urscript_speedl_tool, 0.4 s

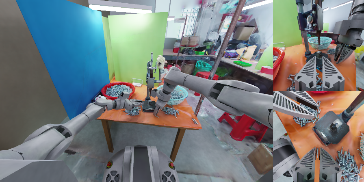R 153 570 618, -18 97 16, 65 -1 76, 16. L 39 506 685, 81 30 50, 52 0 -85, 25. Base. Camera 594, 0 50 87, 100 0 0

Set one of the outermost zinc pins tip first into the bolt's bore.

speedl(in_tool([-0.007, 0.000, 0.012, 0.02, -0.01, -0.02]), a=5) # right
rq_move(218) # right
speedl(in_tool([0.000, 0.000, 0.000, 0.00, 0.00, 0.00]), a=5) # left
rq_move(199) # left
set_base([0.000, 0.000, 0.000])
